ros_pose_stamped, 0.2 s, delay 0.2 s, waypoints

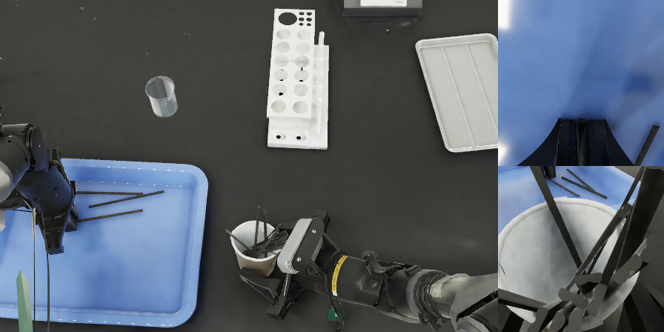R 311 22 44, 37 83 -41, 91 -41 -2, 54. L 373 320 16, 0 -1 -100, 98 20 0, 3. Camera 5 -3 862, 48 5 -87, 4 -100 -4
right_pose: {position: {x: 0.3114, y: 0.0224, z: 0.0440}, orientation: {x: -0.707, y: -0.450, z: -0.455, w: 0.301}}
right_gripper: {position: 0.0545}
left_pose: {position: {x: 0.3726, y: 0.3203, z: 0.0159}, orientation: {x: 0.632, y: 0.775, z: -0.002, w: 0.003}}
left_gripper: {position: 0.0028}

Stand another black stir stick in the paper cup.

right_pose: {position: {x: 0.3111, y: 0.0221, z: 0.0442}, orientation: {x: -0.706, y: -0.450, z: -0.456, w: 0.303}}
right_gripper: {position: 0.0536}
left_pose: {position: {x: 0.3726, y: 0.3203, z: 0.0599}, orientation: {x: 0.634, y: 0.774, z: -0.001, w: 0.003}}
left_gripper: {position: 0.0000}
